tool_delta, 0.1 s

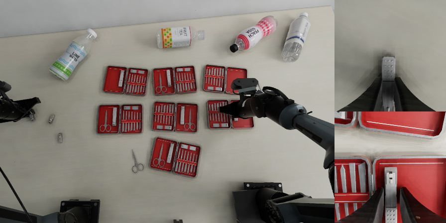R 249 685 172, 0 99 17, 100 0 1, 19. L -527 689 169, -8 98 17, 87 -1 49, 13. Camera 702, -1 97 24, 100 1 0

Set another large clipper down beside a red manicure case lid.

R501500492500500499499 L499501495500499500494
